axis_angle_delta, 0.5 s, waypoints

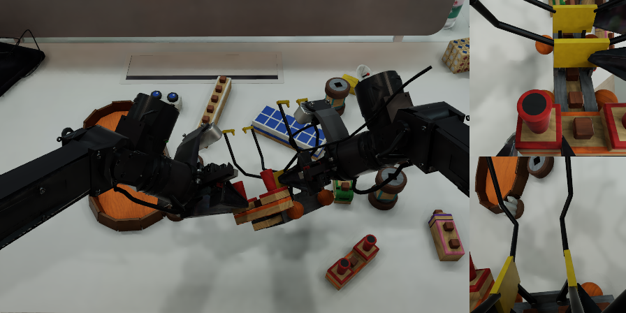R 390 -87 137, 19 68 -71, 55 -67 -49, 54. L 334 12 141, 8 -74 -67, -17 -67 72, 31. Camera -1 3 698, 61 1 -79, 0 -100 -2

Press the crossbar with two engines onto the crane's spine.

right position: -0.1 0.2 0.1; rotation: 0.55 0.49 0.67 0.6; gripper: 4.0
left position: -0.1 0.4 0.2; rotation: 0.28 -0.90 0.32 0.8; gripper: 1.8
